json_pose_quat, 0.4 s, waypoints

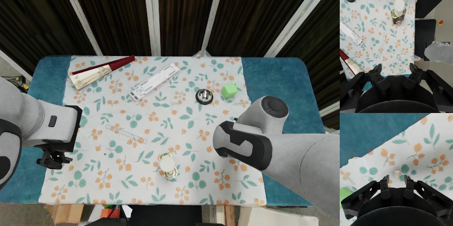R 437 -282 56, 0 0 -100, -90 44 0, 48. L 336 245 312, 1 -2 -100, -100 1 -1, 85. Camera 230 -17 820, 37 0 -93, 4 -100 1
{"right": {"position": [0.437, -0.282, 0.056], "rotation": [0.000, 0.530, -0.848, -0.002], "gripper": 0.048}, "left": {"position": [0.336, 0.245, 0.312], "rotation": [0.004, 0.704, -0.710, 0.013], "gripper": 0.085}}

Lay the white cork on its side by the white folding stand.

{"right": {"position": [0.436, -0.281, 0.026], "rotation": [-0.004, 0.518, -0.855, 0.000]}}
